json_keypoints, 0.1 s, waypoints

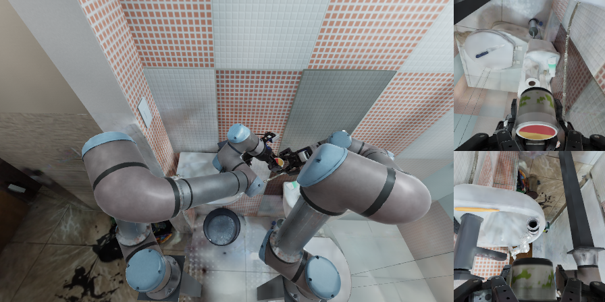R 448 -205 180, -16 88 -45, -98 -18 0, 61. L 447 -203 216, 11 -66 -74, 99 17 0, 57. Camera -78 17 940, 63 2 -78, 3 -100 0
{"right": {"points": [466.7, -310.8, 234.2, 487.6, -198.3, 179.7, 407.7, -212.6, 180.0]}, "left": {"points": [433.7, -123.9, 305.4, 485.0, -196.6, 216.3, 409.6, -209.7, 216.4]}}

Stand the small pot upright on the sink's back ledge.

{"right": {"points": [476.2, -357.8, 258.3, 506.0, -243.6, 203.9, 407.9, -261.7, 203.5]}, "left": {"points": [434.0, -123.1, 304.7, 465.8, -199.2, 215.6, 429.6, -205.5, 215.7]}}
